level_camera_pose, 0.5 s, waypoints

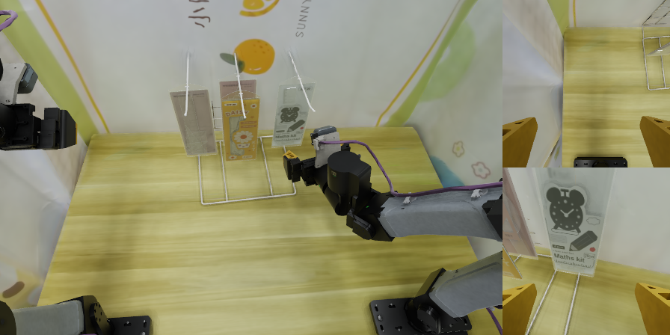R 158 567 440, -24 27 93, 96 -9 27, 93. L -346 393 322, -4 88 47, 100 0 7, 93. Camera 709, 2 83 56, 100 -3 0
R540642360476527593596491527093 L413598330496588547600500507093

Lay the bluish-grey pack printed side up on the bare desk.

R532638364476505597597499524093
